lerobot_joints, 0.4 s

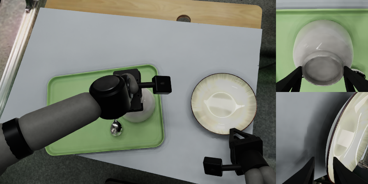R joints -49 57 -91 -86 -16 8 9, 437 -253 32, 66 26 -71, 66 25 71, 25. L joints -58 11 -71 -70 5 59 -52, 497 33 83, 1 -1 -100, -97 -22 -1, 57. Camera 349 -105 717, 25 19 -95, 16 -98 -15
{"right_j1.pos": -49.3, "right_j2.pos": 56.6, "right_j3.pos": -90.8, "right_j4.pos": -86.0, "right_j5.pos": -15.7, "right_j6.pos": 7.5, "right_j7.pos": 8.9, "right_grip.pos": 28, "left_j1.pos": -58.1, "left_j2.pos": 10.8, "left_j3.pos": -70.7, "left_j4.pos": -70.2, "left_j5.pos": 5.5, "left_j6.pos": 59.4, "left_j7.pos": -52.5, "left_grip.pos": 64}

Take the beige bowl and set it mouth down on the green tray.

{"right_j1.pos": -45.3, "right_j2.pos": 56.6, "right_j3.pos": -85.3, "right_j4.pos": -86.2, "right_j5.pos": -19.0, "right_j6.pos": 7.7, "right_j7.pos": 6.7, "right_grip.pos": 29, "left_j1.pos": -57.3, "left_j2.pos": 11.4, "left_j3.pos": -70.4, "left_j4.pos": -70.4, "left_j5.pos": 5.4, "left_j6.pos": 59.2, "left_j7.pos": -51.6, "left_grip.pos": 18}
